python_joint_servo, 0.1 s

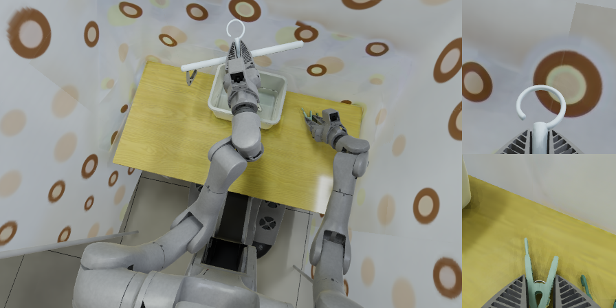R joints -71 -13 2 -90 -25 -52 52, 643 -236 29, 58 31 -75, 47 -88 -1, 24. L joints 74 -19 26 -123 -10 52 55, 666 92 397, 93 26 -24, 31 -93 20, 14. Camera 177 7 1087, 22 5 -97, 21 -98 0
right.servo_j([-1.245, -0.221, 0.031, -1.576, -0.432, -0.907, 0.903])
right.gripper.move(0.024)
left.servo_j([1.286, -0.330, 0.462, -2.141, -0.180, 0.902, 0.968])
left.gripper.move(0.014)

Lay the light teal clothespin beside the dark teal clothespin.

right.servo_j([-1.250, -0.215, 0.037, -1.566, -0.429, -0.891, 0.894])
right.gripper.move(0.021)
left.gripper.move(0.000)
